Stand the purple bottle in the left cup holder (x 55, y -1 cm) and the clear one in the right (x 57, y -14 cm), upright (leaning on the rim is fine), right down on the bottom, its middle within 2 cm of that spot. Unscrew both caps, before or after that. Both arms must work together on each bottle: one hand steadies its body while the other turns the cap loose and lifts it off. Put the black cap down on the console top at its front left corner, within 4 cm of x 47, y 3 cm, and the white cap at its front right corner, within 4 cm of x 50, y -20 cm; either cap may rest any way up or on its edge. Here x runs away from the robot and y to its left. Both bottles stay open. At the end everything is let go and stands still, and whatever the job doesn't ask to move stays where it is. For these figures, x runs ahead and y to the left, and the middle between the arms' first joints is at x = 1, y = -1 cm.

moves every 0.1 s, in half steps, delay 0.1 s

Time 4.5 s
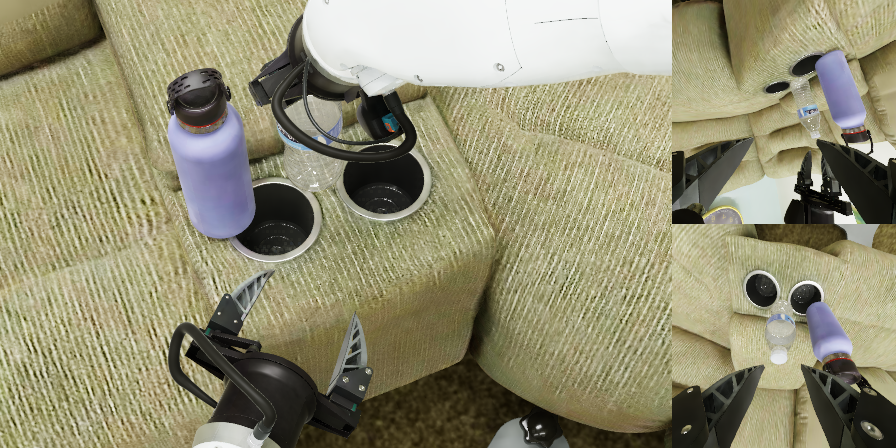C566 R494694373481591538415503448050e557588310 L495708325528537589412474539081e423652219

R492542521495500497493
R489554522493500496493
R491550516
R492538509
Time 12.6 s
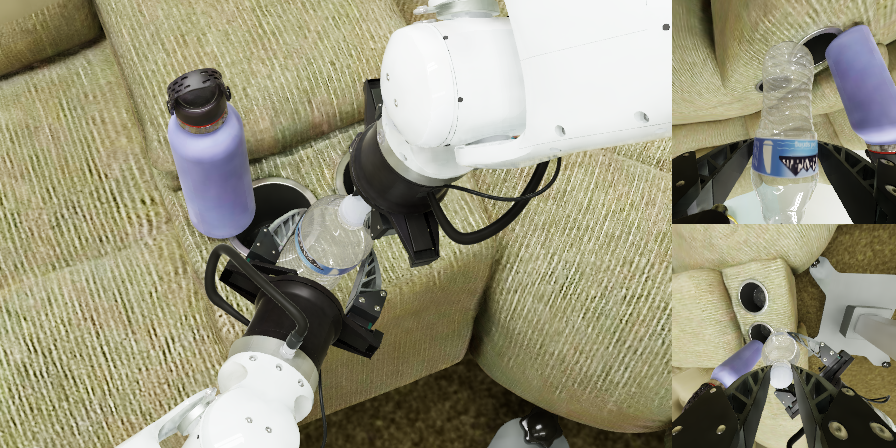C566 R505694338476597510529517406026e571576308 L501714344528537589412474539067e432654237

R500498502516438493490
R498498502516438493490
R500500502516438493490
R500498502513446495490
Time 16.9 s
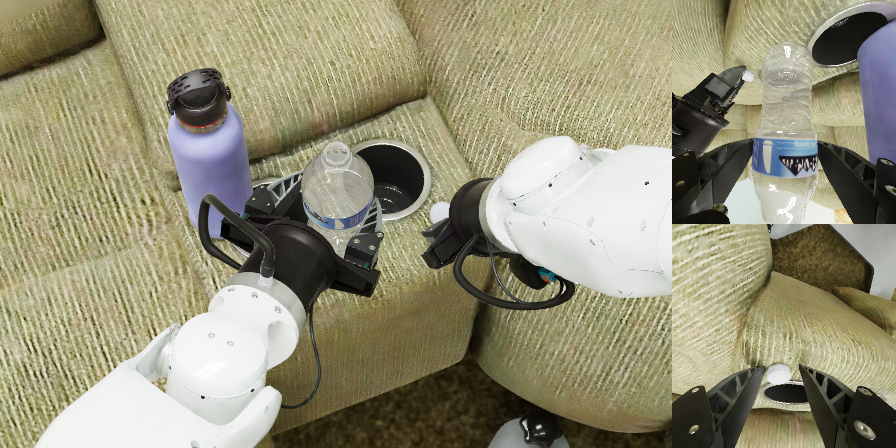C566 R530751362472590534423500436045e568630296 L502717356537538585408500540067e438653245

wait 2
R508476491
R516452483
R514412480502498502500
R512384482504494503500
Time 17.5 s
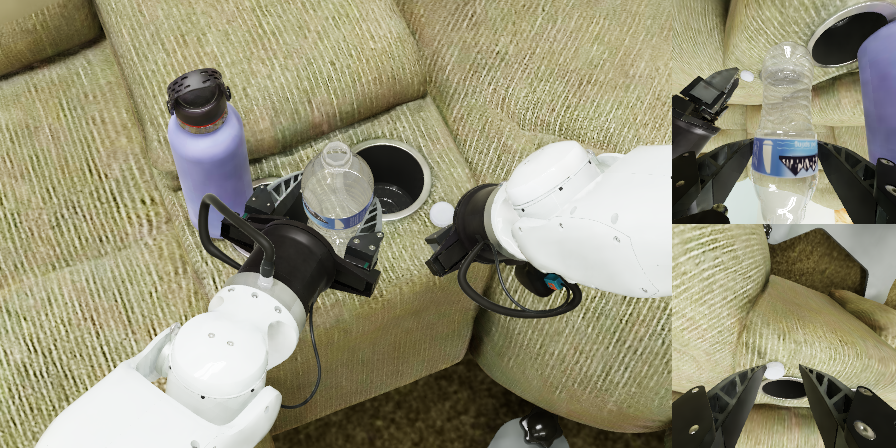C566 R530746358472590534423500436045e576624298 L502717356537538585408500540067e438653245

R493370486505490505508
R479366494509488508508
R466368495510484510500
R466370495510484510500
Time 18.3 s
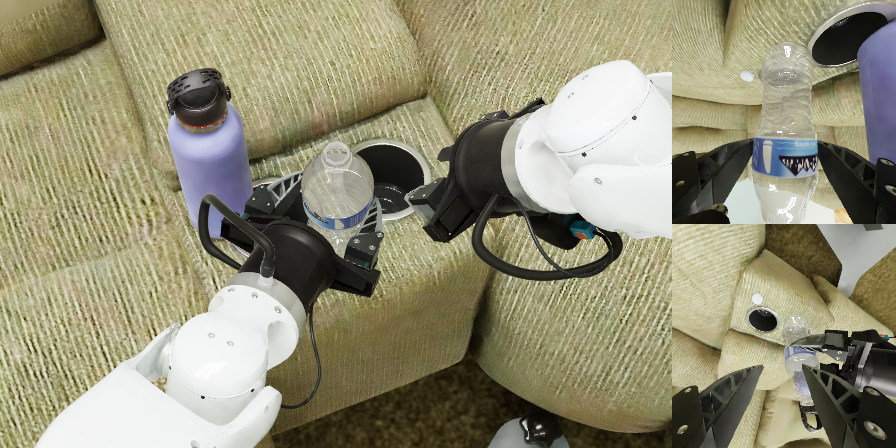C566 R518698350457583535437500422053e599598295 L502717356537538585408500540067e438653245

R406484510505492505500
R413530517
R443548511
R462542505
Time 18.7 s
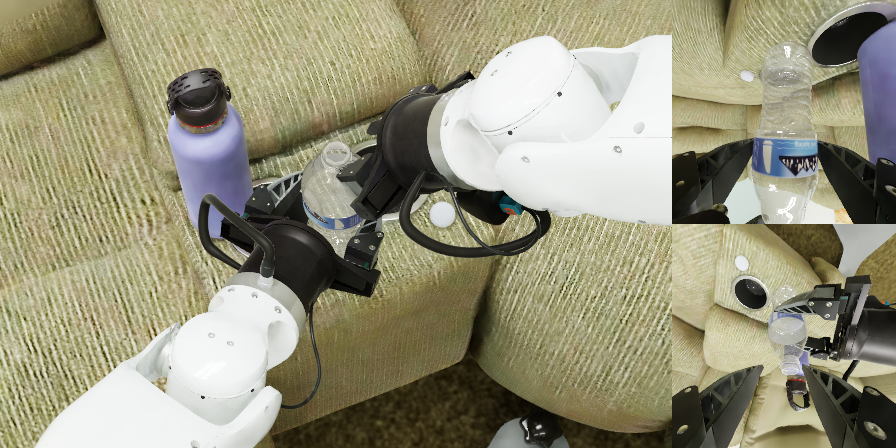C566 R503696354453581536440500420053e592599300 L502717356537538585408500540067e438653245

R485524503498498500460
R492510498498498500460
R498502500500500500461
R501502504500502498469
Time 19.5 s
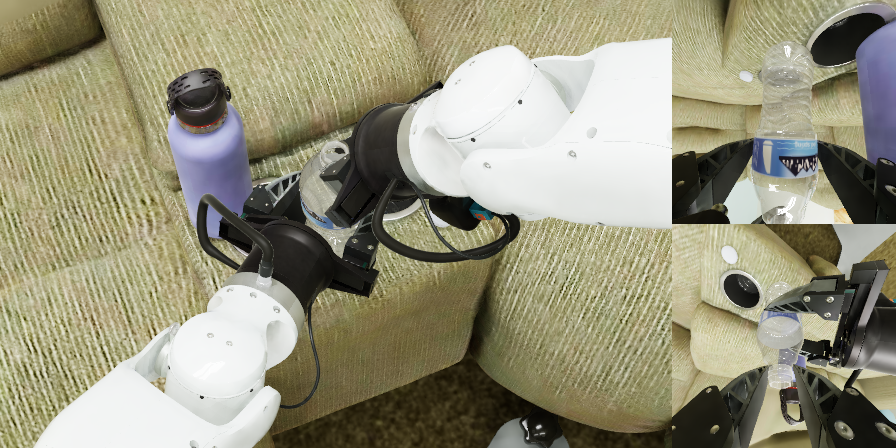C566 R499700354452581534441499420031e587602302 L501717357537538585408500539067e438653245

R504502503
R504502503
R504502503 L502500500500502500515
R504500503 L502500498500502500515
R512500521500506500490 L495492485500500500512
R517496536498512502490 L482492470
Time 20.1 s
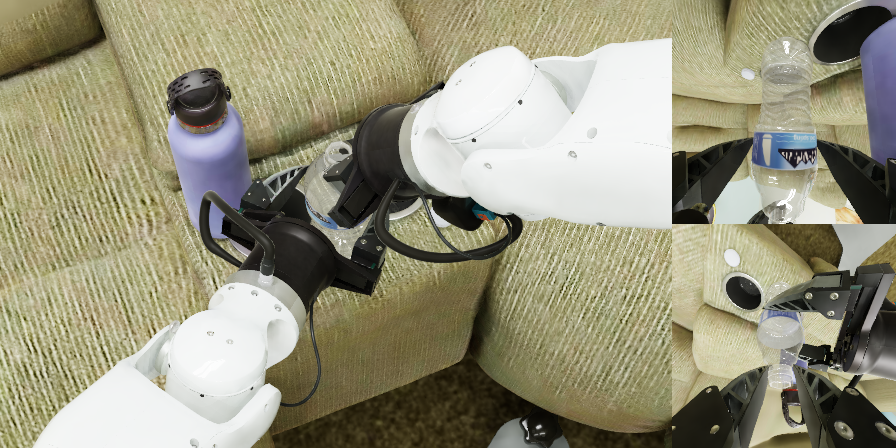C566 R500701354454582535440500420031e587602302 L503716356538537585409501541079e437653245

R531494561498522500490 L461490449495496503500
R536494577496526499490 L447486438493494503500
R538494583498528502490 L426488461487486504500
R538492583498528502490 L409494486480480506500
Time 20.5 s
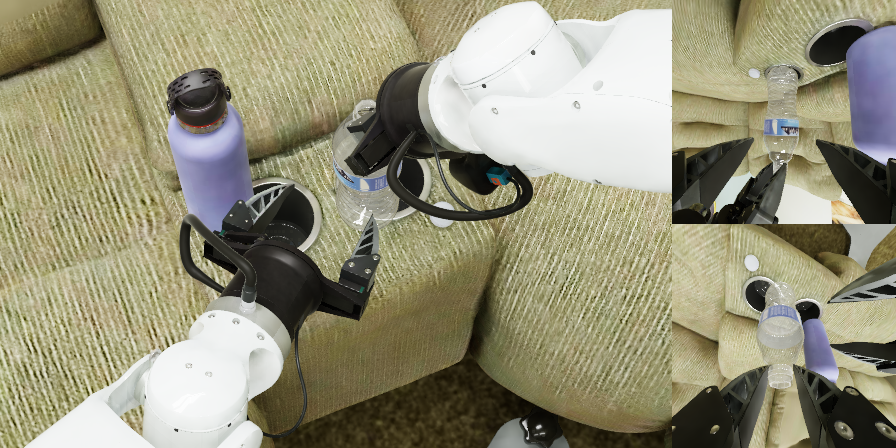C566 R507700367460583540428498431031e586603303 L497711348536539585408502538080e429652238

R527526557498520502490 L408490512480476506500
R515556536500512502490 L409494525480472508500
R502586500 L414494532482472507500
R494594489 L420490533483474505500e490488520
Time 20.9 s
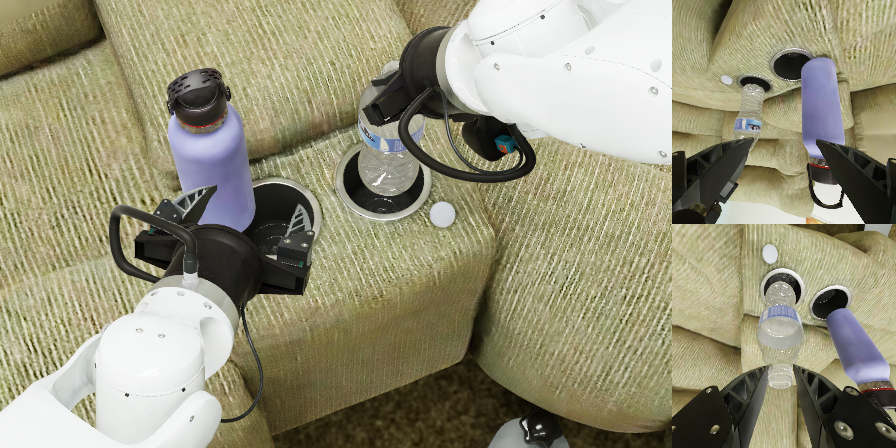C566 R513707378465583544419497441031e581608303 L480709351519552583402502521080e423649236

R491590484 L434494525487478505500e492488521
R493584484 L449490522491484506500
R492562488 L469500510493492503500
R494544489 L487502504
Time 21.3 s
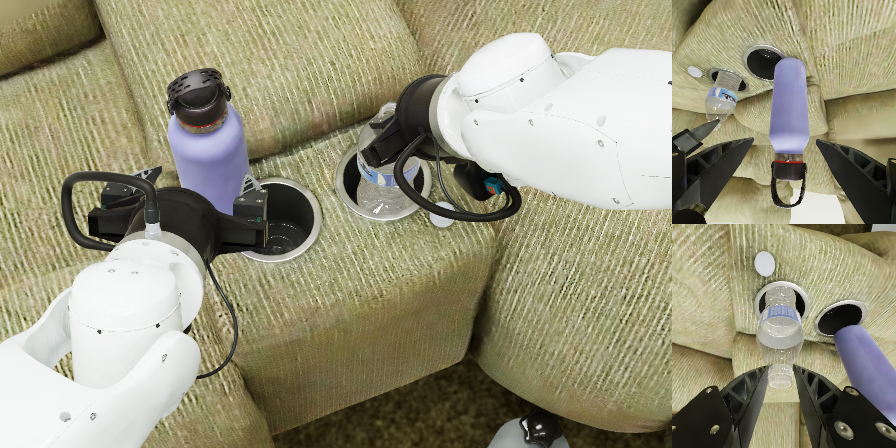C566 R513724376465583544419497442031e574617302 L469707356507560580400501508080e422648239

R493518495 L493508496
R494504499 L493508496
R496502497 L493508496
R496502497 L493508496
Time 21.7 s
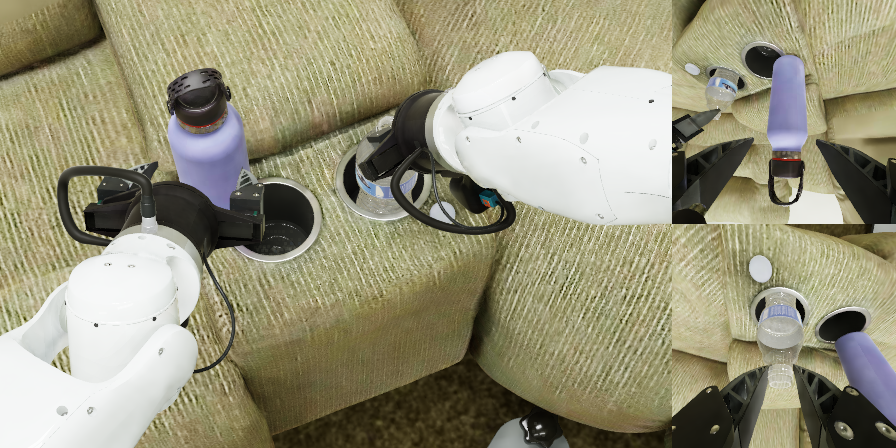C566 R513727376465583544419497441031e571620302 L469707356507560580400501507080e422648240

R496502497 L495506497
R496502497 L496504497
R497502495 L496502499
R497502495
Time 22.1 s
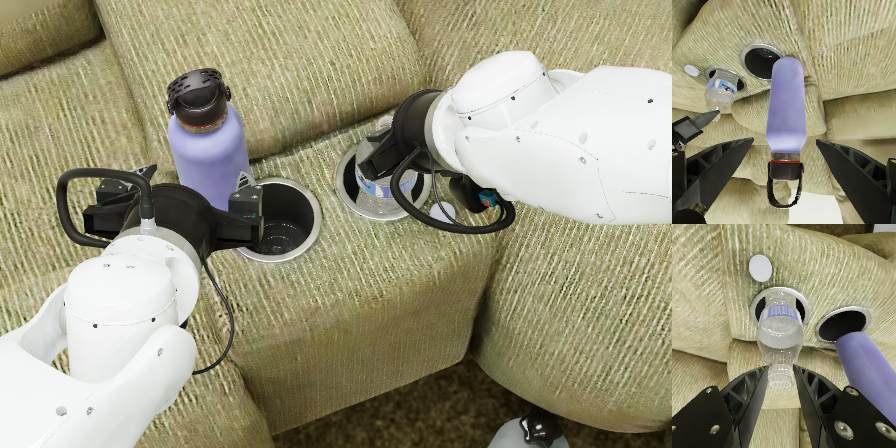C566 R513727376465583544419497441031e571620302 L468707356506560580400501507080e423648240

R497502495
R497502495
R497502495
R498502498
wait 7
R498500498500500500540 L502506511
R499500496500500500540 L502512523
R504484491500500500534 L510520541
R514468491500502498514 L514526552
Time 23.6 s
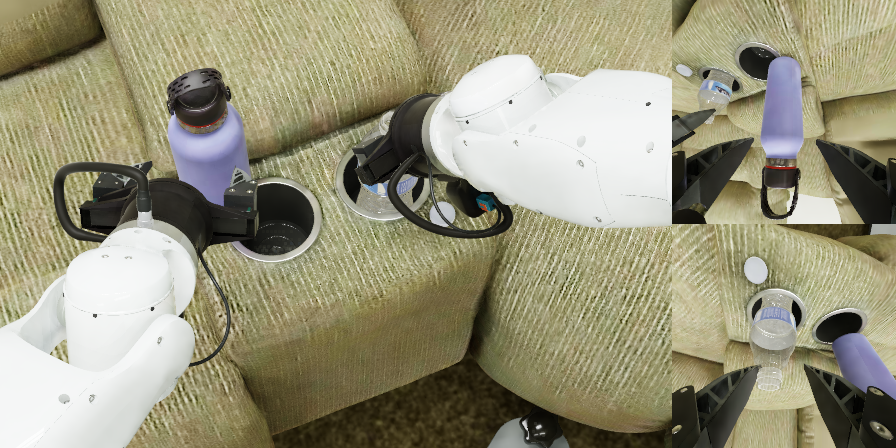C566 R512727374464583543420496441063e572619302 L467710359505561579400500506080e424648242

R525440489 L514530554
R530424484 L514530552
R534416484 L514522540
R534418484 L513512527
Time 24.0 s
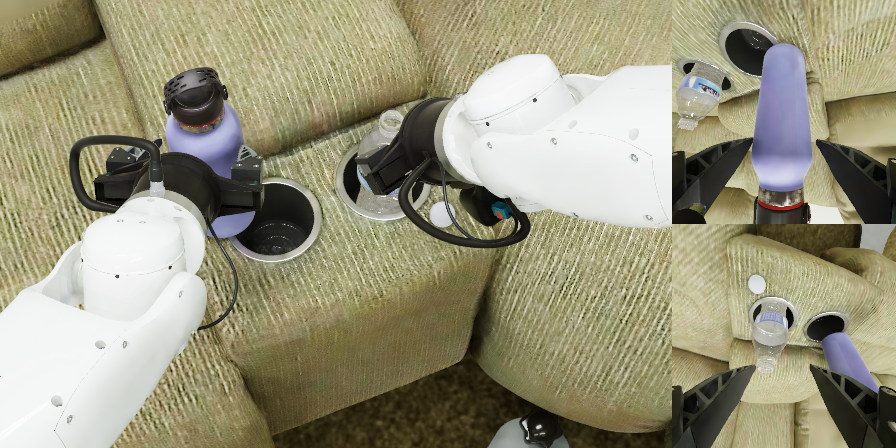C566 R515718368465584542420496441071e582612301 L467717368505561579400501506080e431648250

R529432489 L511504515500500498460
R524446493 L509502506500500498460
R516468501 L510500502500502498460
R509484508 L508500500500502500460
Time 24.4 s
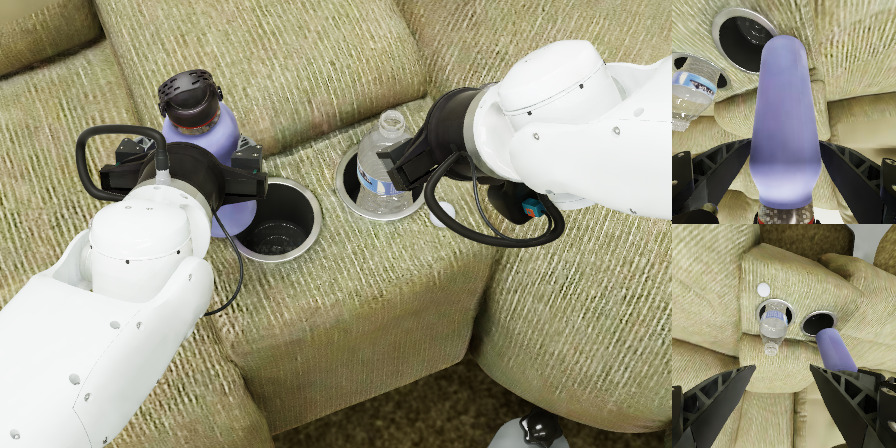C566 R518707364465583542419496441071e591605299 L468718371505561579400501506073e434647253

R506494509 L508500500500502500460
R507494507 L508500500
R505496505 L508500500
R505496505 L508500500
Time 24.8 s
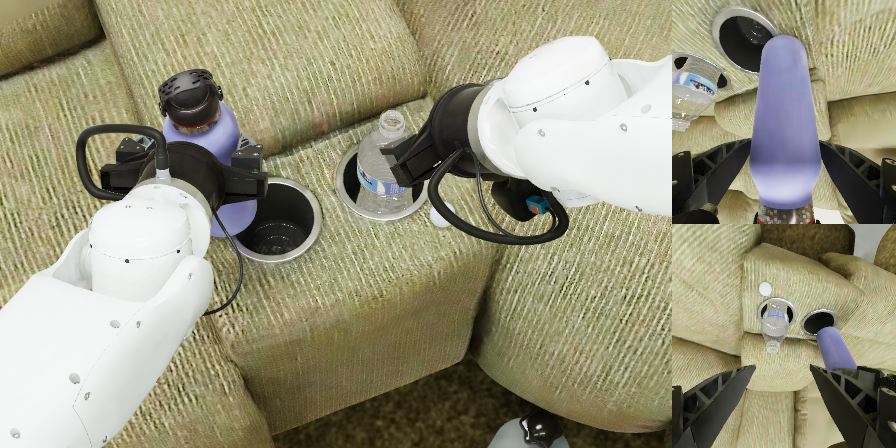C566 R519706364465583543419496441071e592605299 L468718371505561579400501506073e434647253

R503496505 L508500500
R503496505 L506498499
R501496504 L506498499
L506500499
L504500499
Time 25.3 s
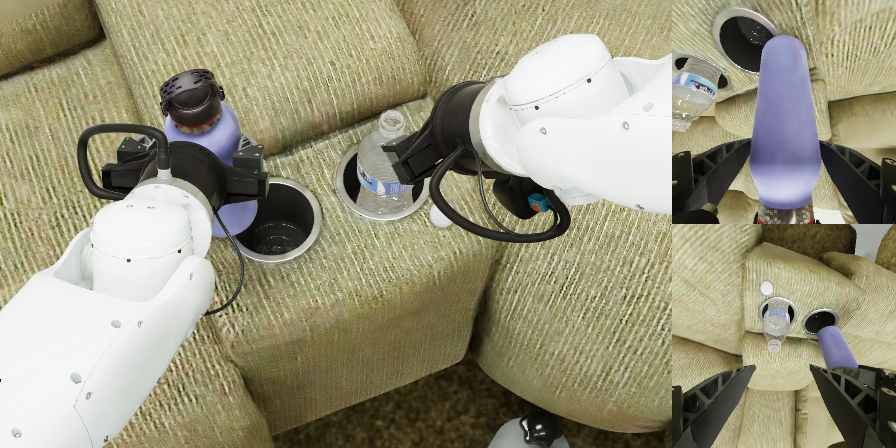C566 R519705365465583543419497441071e592604299 L468718371505561579400500506073e434647253

L504500499
L504500499
L504500499
L504498499
L504500499
L502500500
hold
R498486481490516508500 L503482496
R497472463480532516500 L504464493
R492452439468550526500 L512446480507500505490
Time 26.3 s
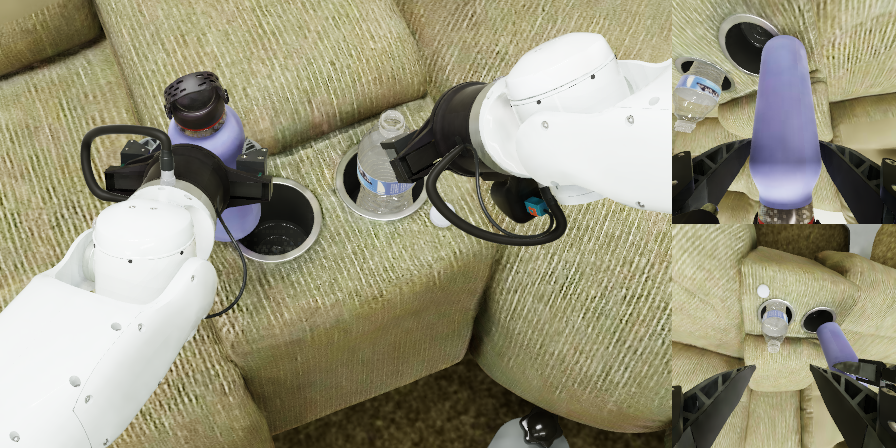C566 R519703363466584542414491449071e594604298 L470717370506562578400501507073e433648252

R493444421459564531500 L517436467512500511490
R488438418457568530500 L535460446515502517490
R488438418456570528500 L543482437516502522490
R473442429456572526500 L550496433516504522490
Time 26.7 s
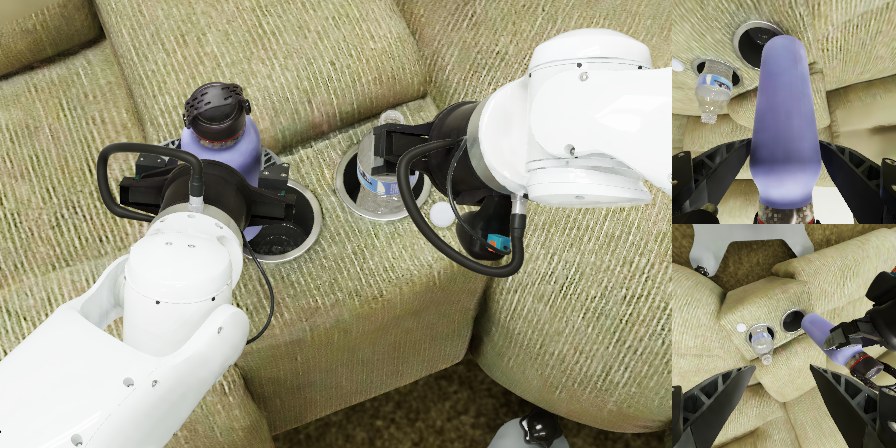C566 R517691348466588533407464500071e602602293 L475709361501556583401490508073e430649246

R464446438454572524500 L552496435516504522490
R449452449455570522500e484522509 L550496435516502522490
R436456461455570520500e468530518 L554494435516500522490e521514486
R442472466462556515500 L545494450513500517490e520510494
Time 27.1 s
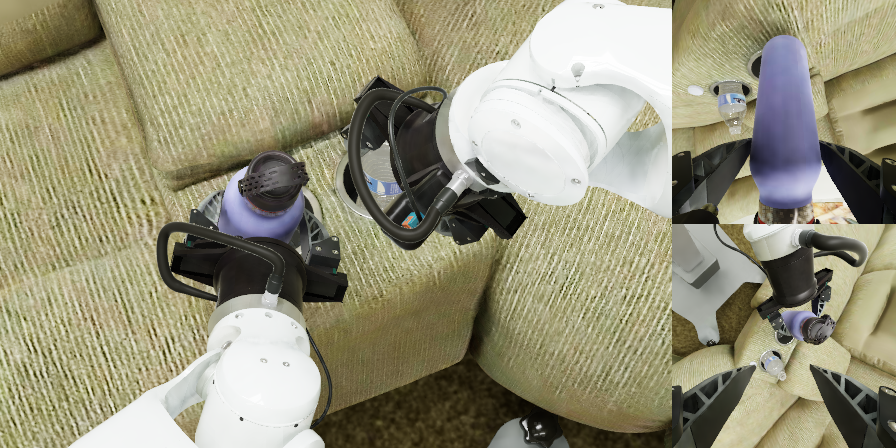C566 R510680337467592522431460561071e602603292 L485709347493546588404472508073e433653240

R452482476472540509500 L535490466512502513490
R474492489485520503500 L513486488509500506490
R487498495 L504492499
L496490507
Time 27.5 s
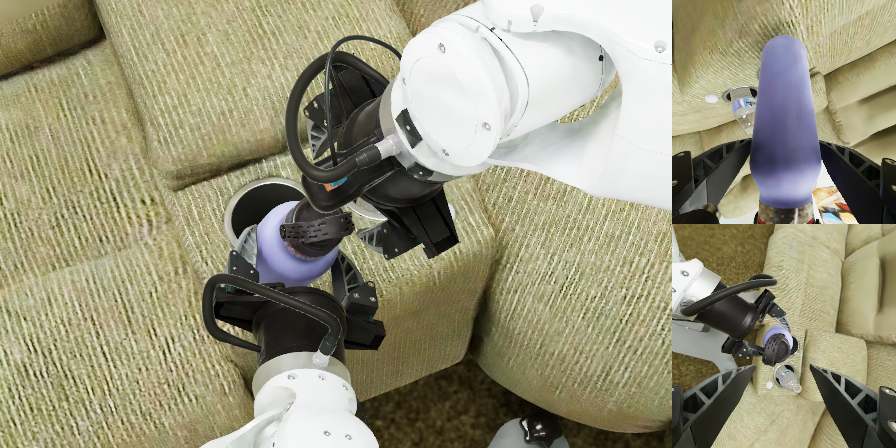C566 R502676333466593515451469581071e596607296 L491710340492542591407464508073e435654238

L496490507
L496490507
L496488507
L496488507
L496490507
R494512499500502498500 L496490507
R488526500499502496500 L496490507
R480546498499500494500 L496490507
R477558502499502494500 L496490507
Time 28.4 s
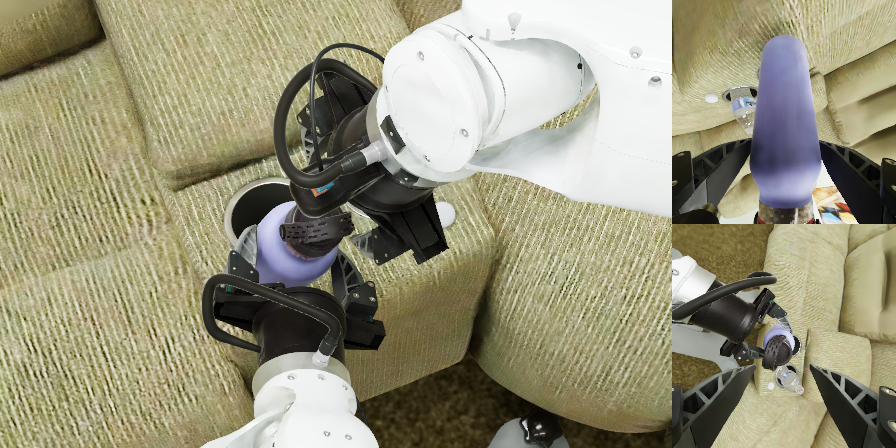C566 R501680333468594515451470582071e593608297 L491710340492541591407464507073e436654238

R475560501 L497492504
R479558504 L498496502
R485544501
R490532500
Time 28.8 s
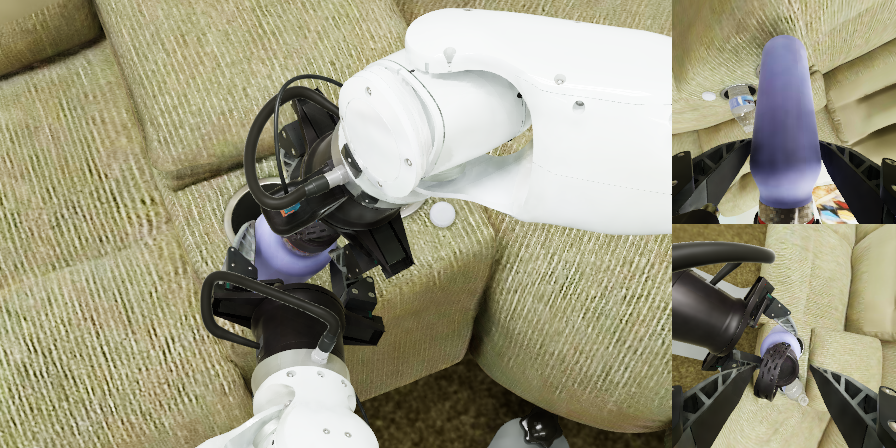C566 R497691334470594515452472583071e587613299 L491709340491540591407464507073e435654238

R494516501500498500460
R498508500500498500460
R500502500500500500460
R500502500500500500460
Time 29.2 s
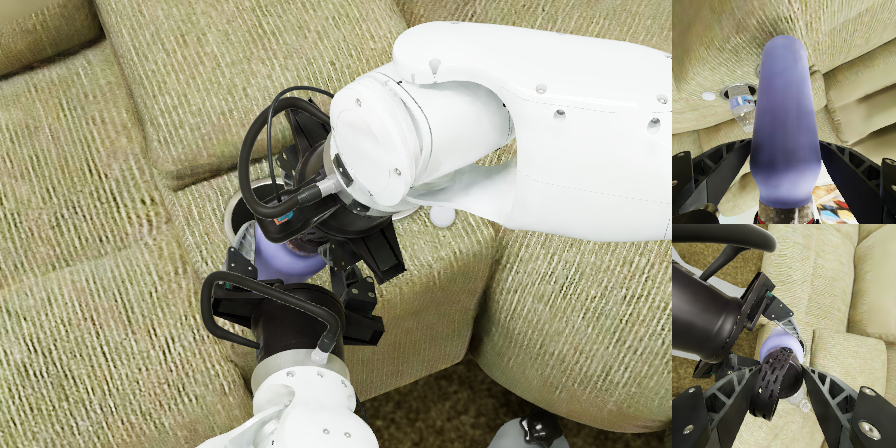C566 R496693334470594515451472583049e586615299 L491709340491540591407464507073e435654238

R500502500500500500460
R500502500500500500460
R502502500504490499490
R502502498507480497490
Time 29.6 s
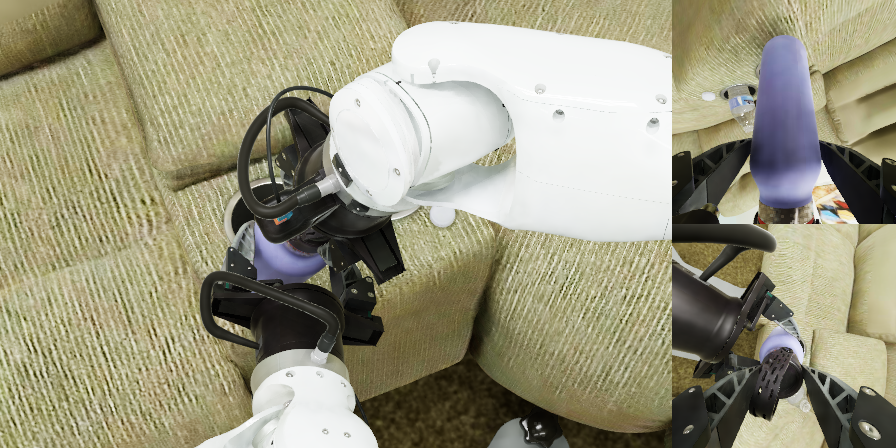C566 R495693335470594515450471582049e586614299 L490709340491540591407464507073e435654238

R504502499511466494490
R504502499514456491490
R504500499514452491490 L504498501
R504500499514452491490
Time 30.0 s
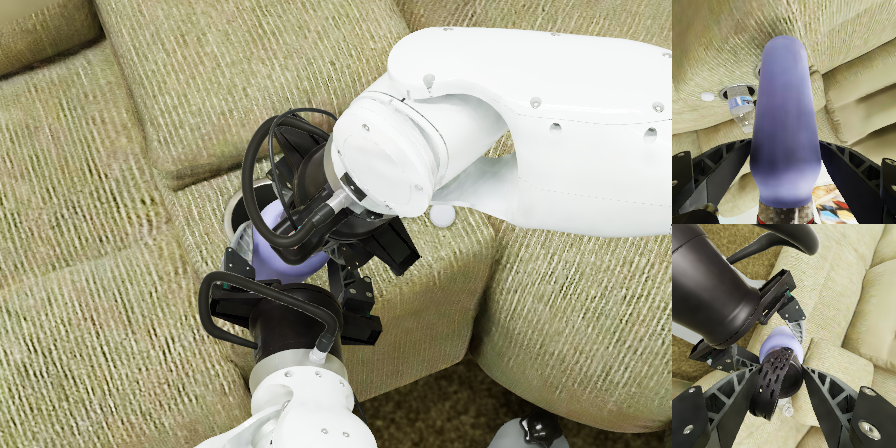C566 R495694335469594515430467563049e586612300 L490709340491540591407464506073e435654238

R504500499516454491490
R504500499516454491490
R502500498514452491490
R502500498514452491490
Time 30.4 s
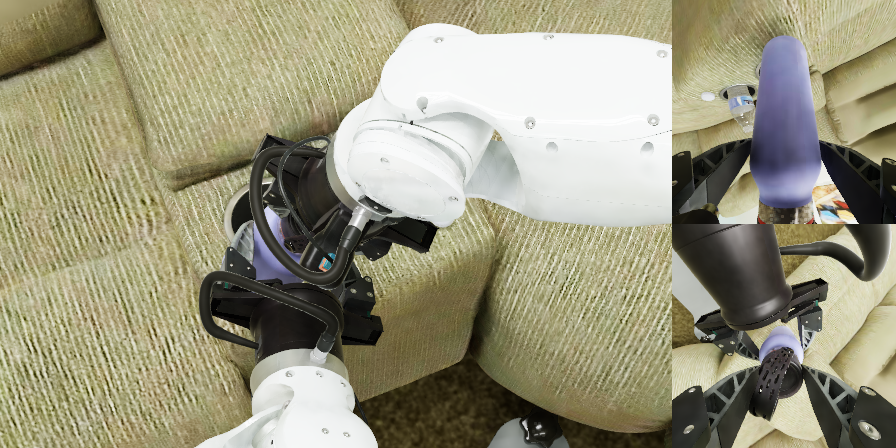C566 R495693335470594515411466531049e585608301 L490709340491540591407464507073e435654238

R502500498514454493490
R502500498516454493490
R504500499516452493490
R504498499514452491490
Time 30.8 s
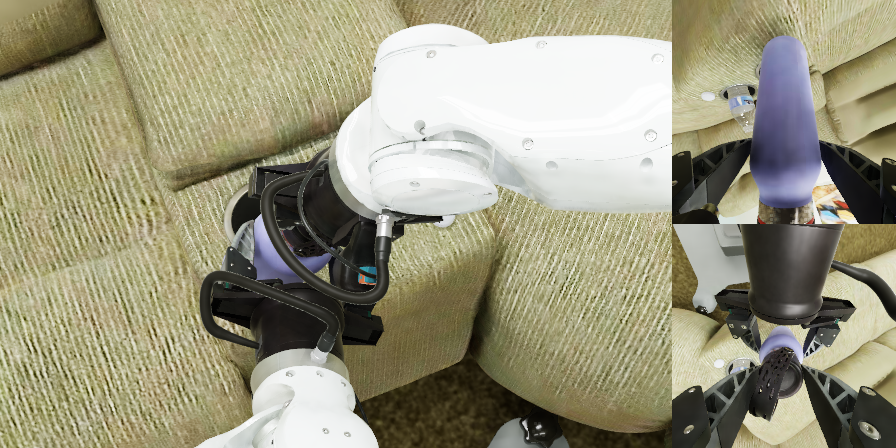C566 R495693335470594515405470495049e585605303 L490709340491540591407464507072e435654238

R504498499514454491490
R502498498516454493490e502496500
R503500496516454493490e504496499
R503500496514454493490
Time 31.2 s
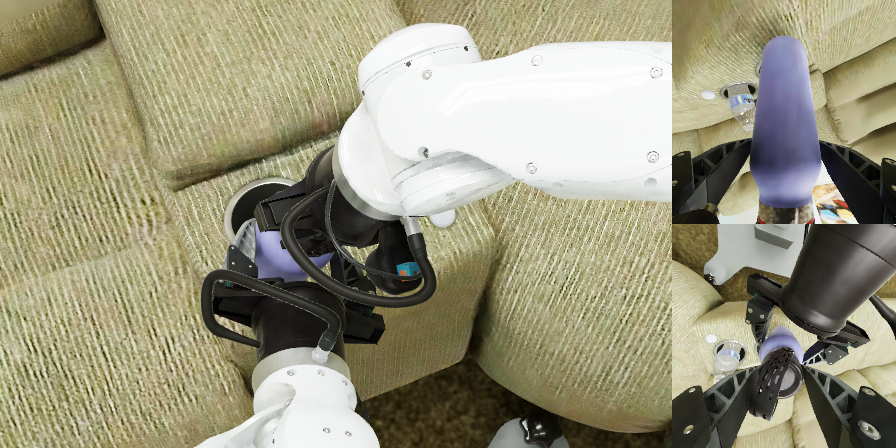C566 R496693335470594515411478460049e585602303 L491708341491540591407464507072e436654238

R503500496514452491490
R503500496514452491490
R503500496514454493490
R505498497514454493490
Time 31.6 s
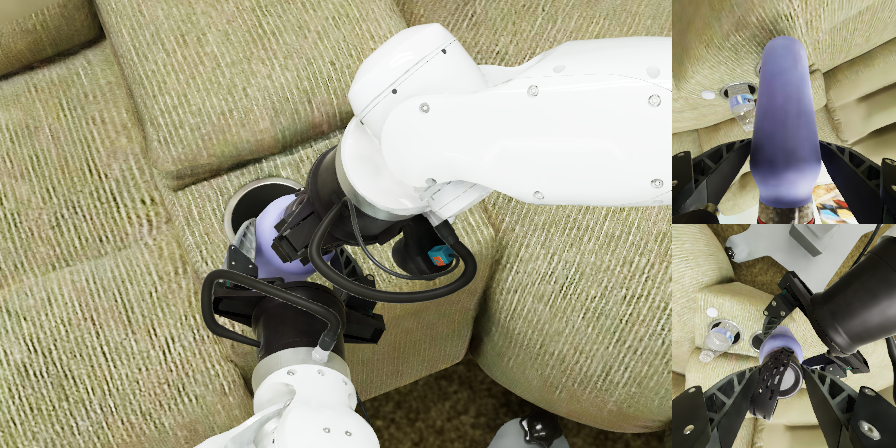C566 R496693335470594515430489430049e585600304 L491708341491540591407464507072e436654238

R505500497514452491490
R504500499514452491490
R504500499516454491490
R504500501516454491490
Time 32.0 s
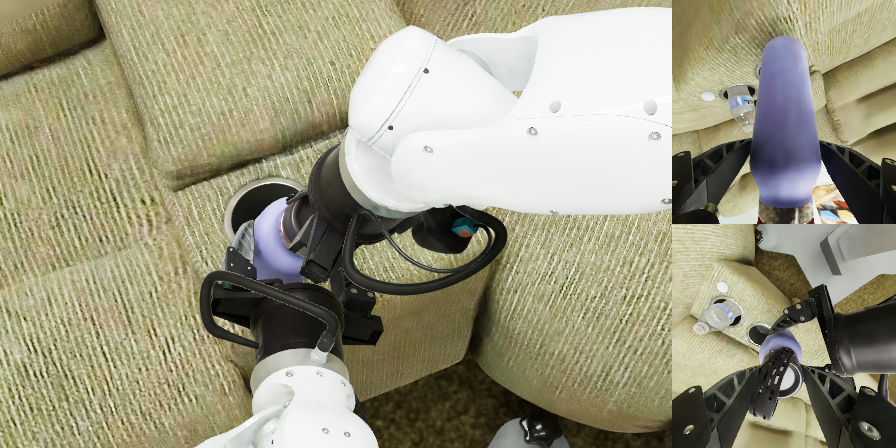C566 R496692334469594515458500409049e584597305 L490709340491540591407464507072e435654238

R504500499512460492490
R504498499512466492490
R506492499507480495490e491466504
R509486498500494498490e498470502
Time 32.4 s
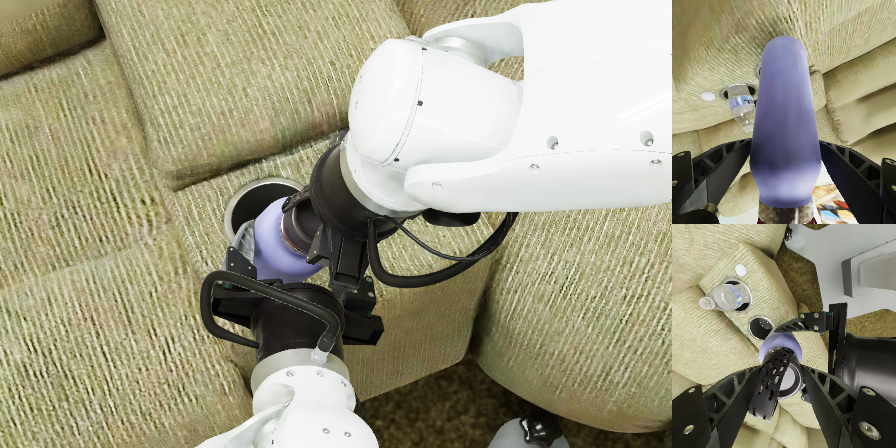C566 R496692334469594515483510402049e582592306 L491709340491540591407464507072e435654238

R509482498
R507482495
R507482497
R506480499 L498502500
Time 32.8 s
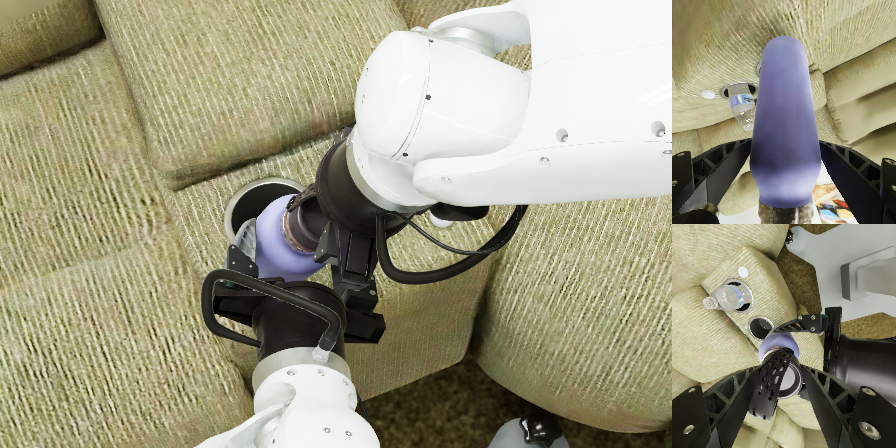C566 R497690333470594514485510402049e582588306 L491708341491540591407465507072e436654238

R504486501 L498502500
R502492500
R500496500
Re496490501
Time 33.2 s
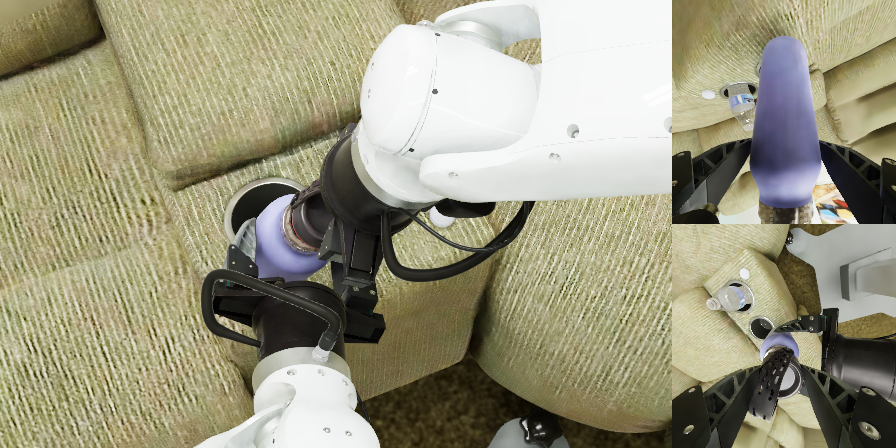C566 R498688333470594514485510402049e583587305 L491708341491540591407465507072e436654238

hold
R502496502
R500496502
hold
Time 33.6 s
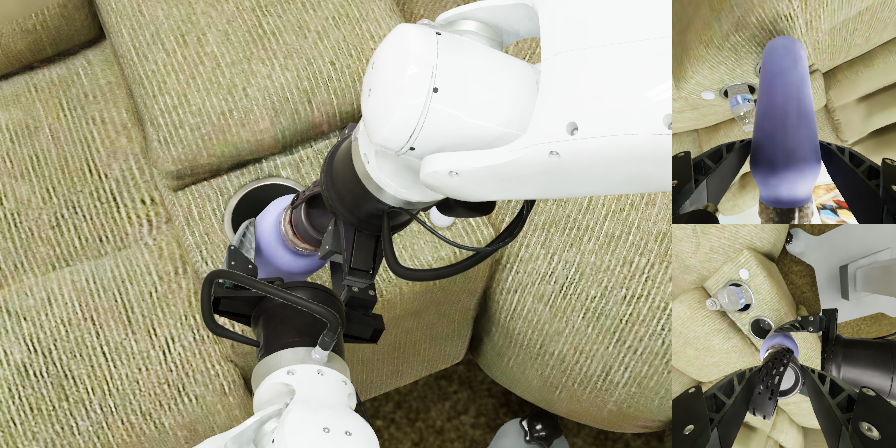C566 R498688333470594514485510402049e583586305 L491708341491540591407464507072e435654239

hold
R510494500 L495502515495500495490
R521490498 L491502533492500490490
R539486498502504500490 L484496558489502484490
R550484496502510500490 L482496572484504478490
R542496496500522502490 L476492581484502476490
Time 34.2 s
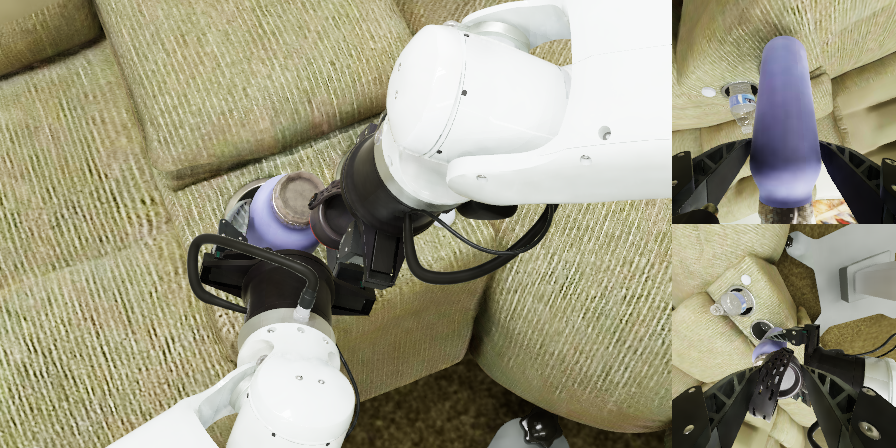C566 R503686332470594515483511402049e587585303 L489710348497549587404474511072e434653242

R527506497497532504490 L475490585484502476490
R514516493497534505490 L478498581484502478490
R508522489496534507490 L482504582484502478490
R507526487496534507490e507522497 L492536551491500486490
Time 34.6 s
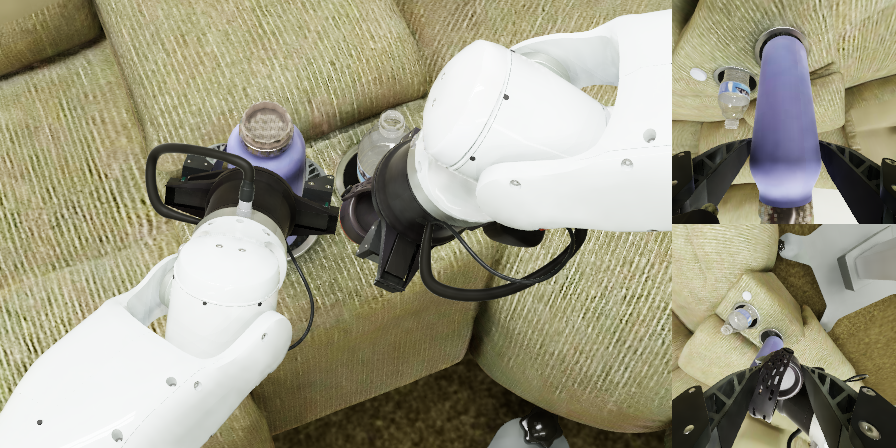C566 R507687333471593522461510408049e593588300 L484711364507560580401492514072e434649250

R506526489496534507490e502522498 L500562522497500493490
R506524491497534505490 L511586496e537502520
R504522489496534507490 L512588490e543502519
R504522489496532509490 L511574496
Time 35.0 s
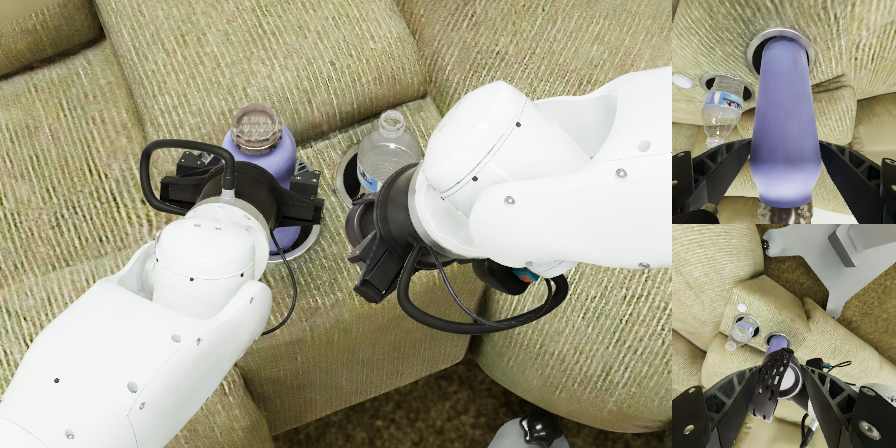C566 R509691332473592528438506422049e594593300 L482724368509562578401497514072e440648256

R506524489496532509490 L511568496
R506520491499526506490 L511550496
R502516488499518506490 L511534496
R500508492497508504490 L510514500
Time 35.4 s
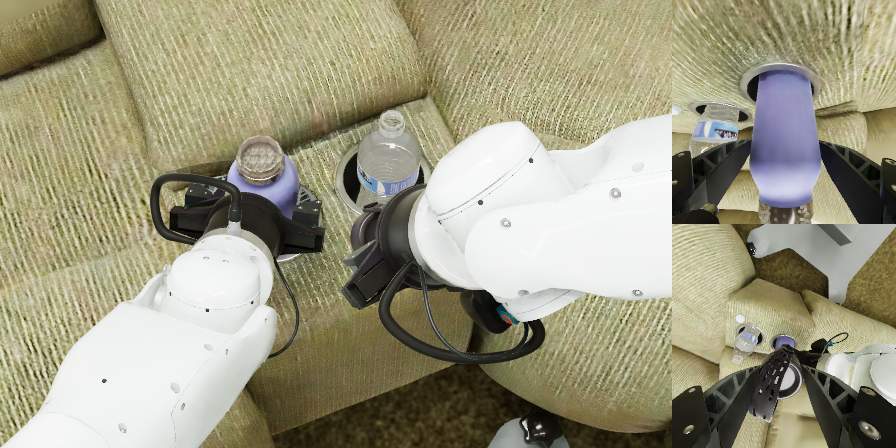C566 R510695332474591533423501436049e594597299 L482737367509562578401497514073e449648259

R501504494 L510502500
L508498500
L508498500
L506500499
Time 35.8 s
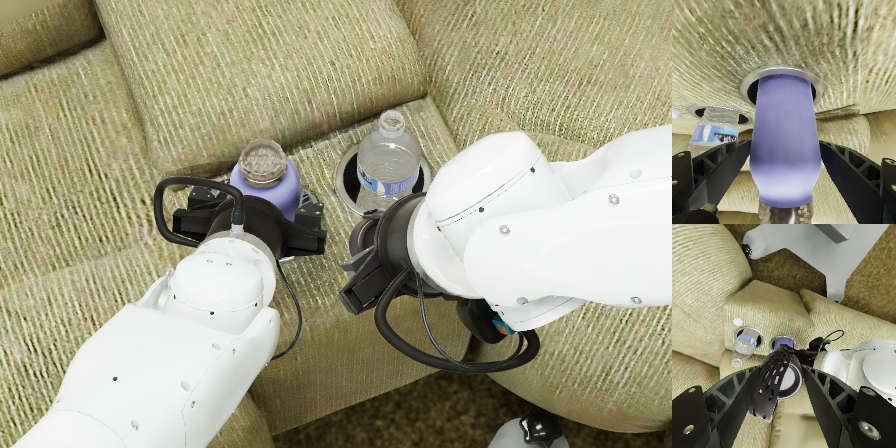C566 R509696331474591533422500438049e594598299 L482738367509562578401497514073e452648260

L506500499
L506500499
L508498500
L508498500
L506498499
L506500499
L504500499
hold
L504500501
hold
L504498501
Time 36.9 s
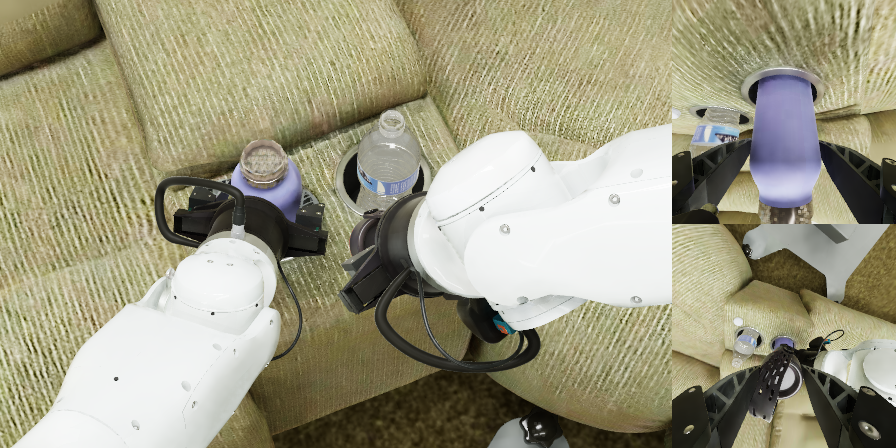C566 R510696331474591533422500438049e595598299 L483738367509562578401497515073e452648260

L504498499
L504498499
L502500498500500498514
L501502496500500498509
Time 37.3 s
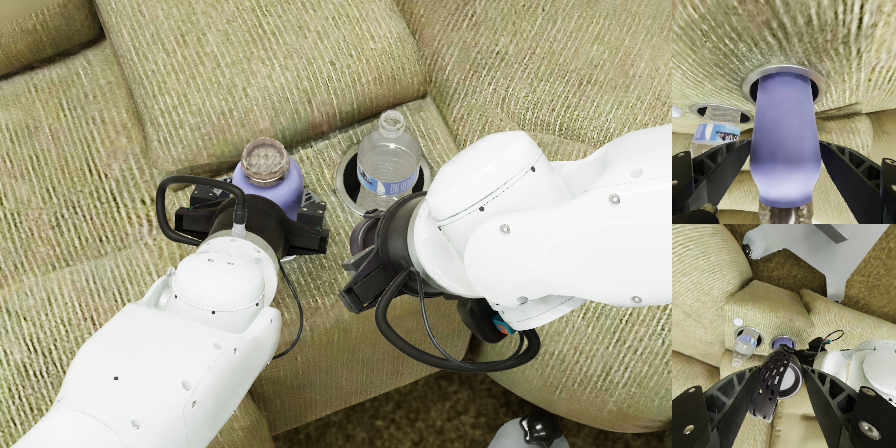C566 R510696331474591533422500438049e595598299 L483738367510562578401497515073e451648259

L500486480500500500507
L494478458
L477466430
L465456411
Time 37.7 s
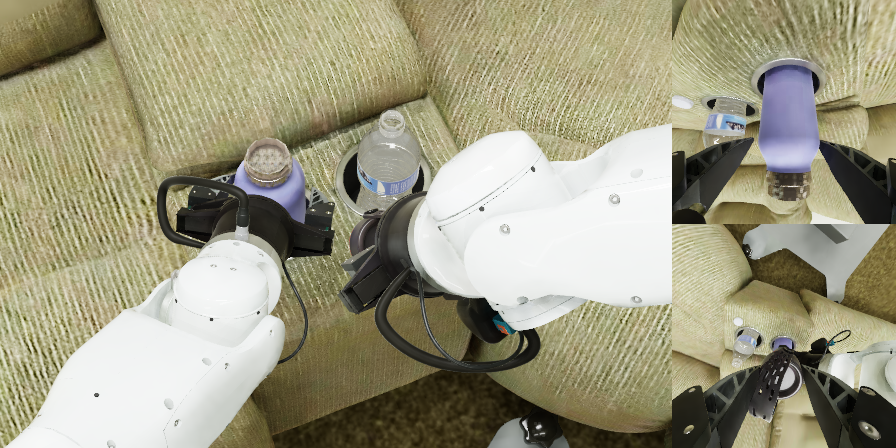C566 R510696331474591533422500438049e594599299 L484731364510560579401497515080e443649255

R485520505 L433462415
R471540511 L406472428
R449566510 L387478443
R434584511 L386480449
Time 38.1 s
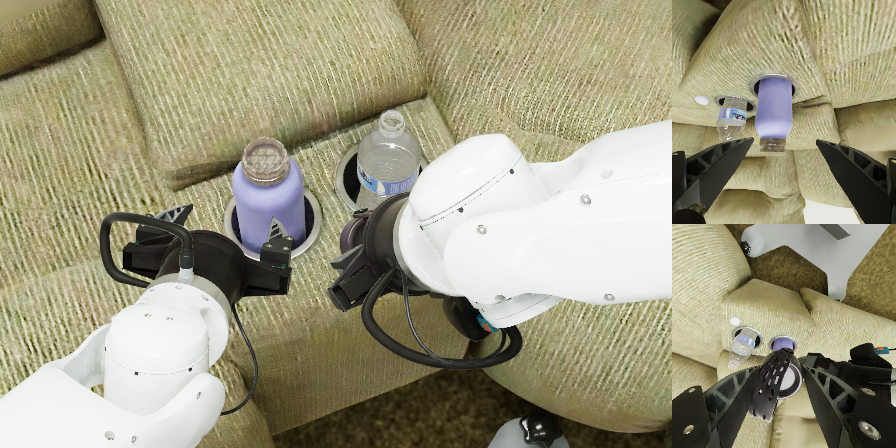C566 R506701333474591533421500439049e589602301 L472721350511560579401498515080e423647242

R427596510 L388480449
R427598508 L388480449e421442456
R427596508 L409486457e438448465
R427596508 L425490467
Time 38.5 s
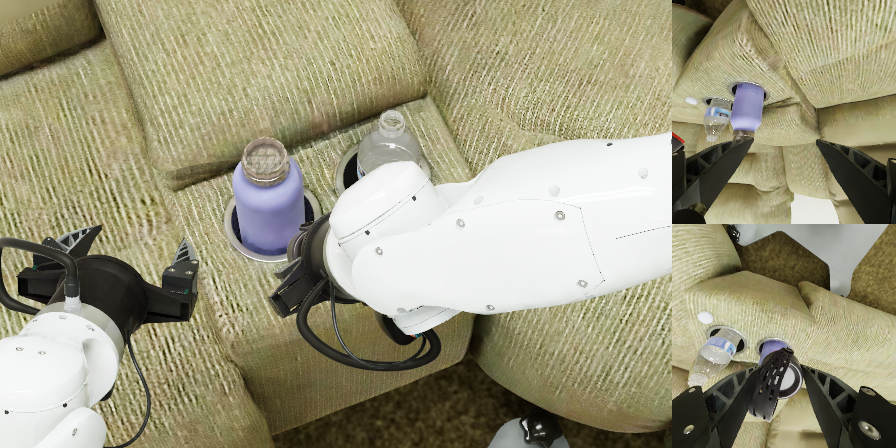C566 R494719338474591533421500439049e572614304 L452715342510560579401498515080e409639233

R431600509e405578475 L461496480
R439604510e404578462 L482506486
R457598502 L500508492
R469586500 L502510492
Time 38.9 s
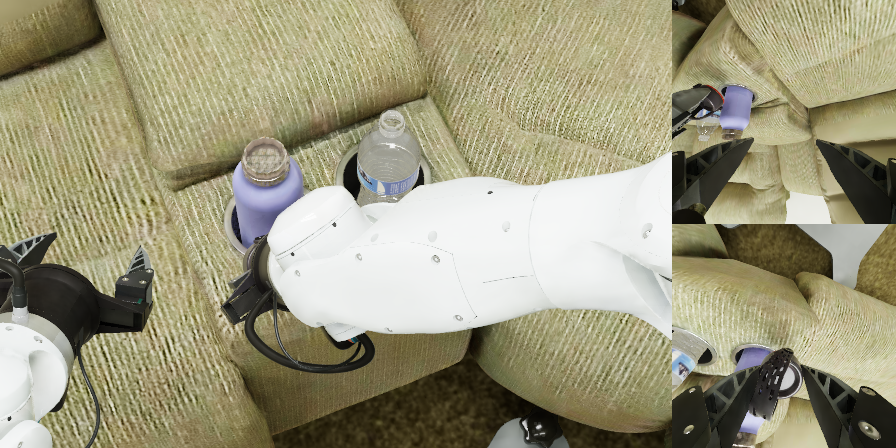C566 R482739342474591533421500438049e555627299 L445713340510560579401496515080e404634230

R480560498 L502508492
R487540495 L502508492
R489518496500500500526 L500508492
R495508497502500500526 L502508492
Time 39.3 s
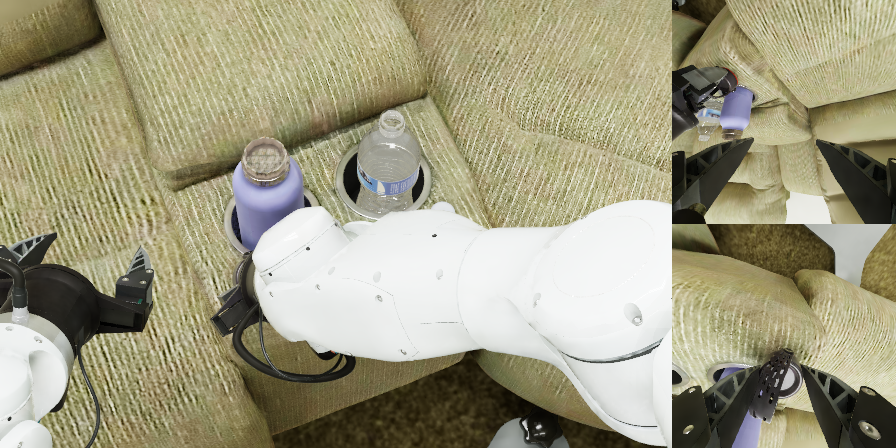C566 R479749343474591533421500438050e544634293 L445713340510560579401496515080e404634230

R497504495500498500521 L502508492
L502508492
L502510492
L500510492
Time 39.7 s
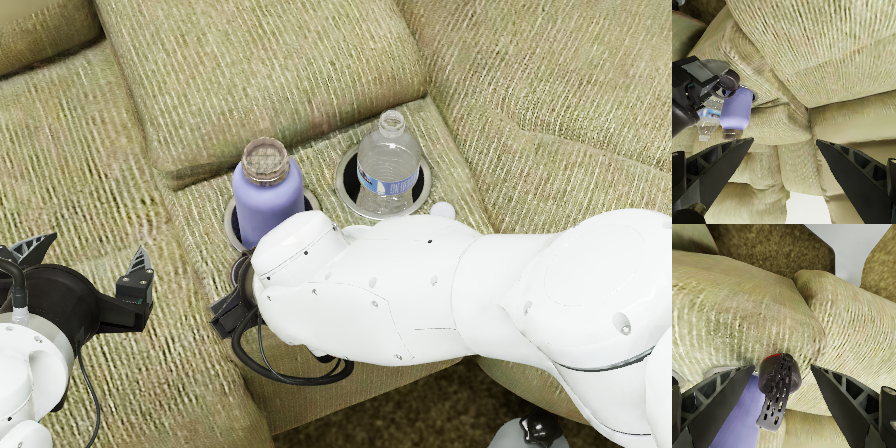C566 R479750343474591533421499438073e543635292 L445713340510560579401496515080e404634230

L499508494
L499506494
L499506494
L499506494
L499506494
L499506494
L501506496
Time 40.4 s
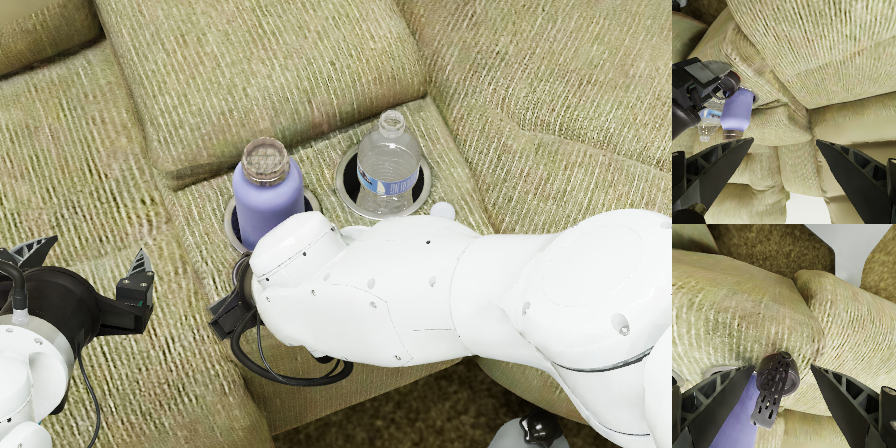C566 R479750343474591533422500438073e543635292 L445714340510561579401497515080e404634230

L500504498
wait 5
R505480493
R511460484
R522432482
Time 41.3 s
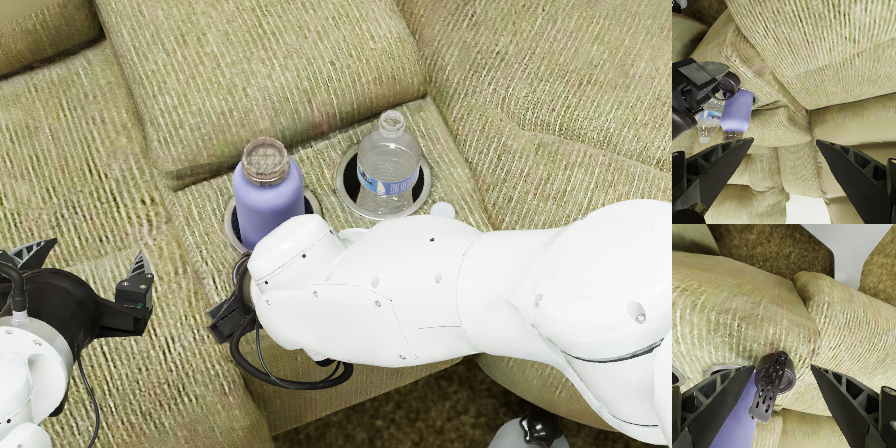C566 R479748341474591532422500437073e546633294 L445714339510561578401497515080e404634230

R531414480
R531406480
R531404480
R526422483
